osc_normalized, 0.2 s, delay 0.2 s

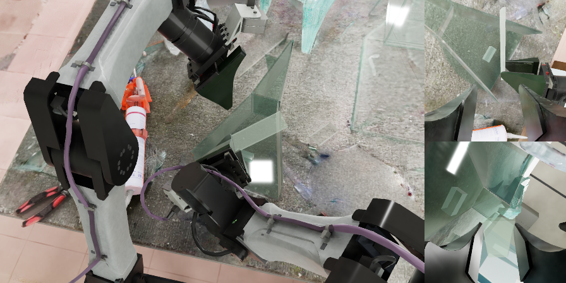R 300 87 95, 82 28 -50, 33 47 82, 40. L 362 103 198, -4 -64 -77, -88 -34 33, 53. Camera 0 3 709, 44 18 -88, 20 -97 -10

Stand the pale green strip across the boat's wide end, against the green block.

[0.003, 0.000, -0.002, 0.000, 0.000, 0.000, 0.39, 0.000, 0.000, 0.001, 0.000, 0.000, 0.000, -0.22]
